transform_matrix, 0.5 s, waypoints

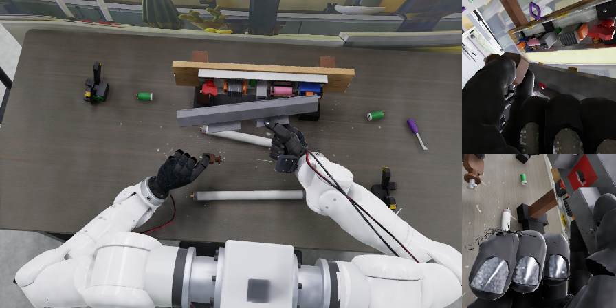R 399 -25 294, 68 66 32, -38 -5 93, 15, tips 11 -142 200, 8 -162 191, 2 -128 109, 15 -127 98, 24 -125 89. L 329 129 174, 42 -82 -40, 43 -21 88, 9, tips -5 151 185, -1 160 180, -18 123 105, -6 123 92, 0 126 80. Camera -41 48 1253, 34 1 -94, 7 -100 1
right matrix: -0.627 -0.375 0.683 0.399 0.750 -0.054 0.659 -0.025 -0.211 0.925 0.315 0.294; gripper: 0.015; thumb: 0.011 -0.142 0.200; index: 0.008 -0.162 0.191; middle: 0.002 -0.128 0.109; ring: 0.015 -0.127 0.098; little: 0.024 -0.125 0.089
left matrix: 0.803 0.426 0.417 0.329 0.535 -0.210 -0.818 0.129 -0.260 0.880 -0.397 0.174; gripper: 0.009; thumb: -0.005 0.151 0.185; index: -0.001 0.160 0.180; middle: -0.018 0.123 0.105; ring: -0.006 0.123 0.092; little: 0.000 0.126 0.080

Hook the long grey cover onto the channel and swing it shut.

right matrix: -0.541 -0.200 0.817 0.417 0.836 -0.023 0.548 -0.053 -0.091 0.979 0.180 0.245; gripper: 0.000; thumb: 0.011 -0.143 0.199
left matrix: 0.803 0.425 0.417 0.329 0.536 -0.210 -0.818 0.129 -0.260 0.880 -0.397 0.173; gripper: 0.000; index: -0.002 0.161 0.180; ring: -0.006 0.123 0.093
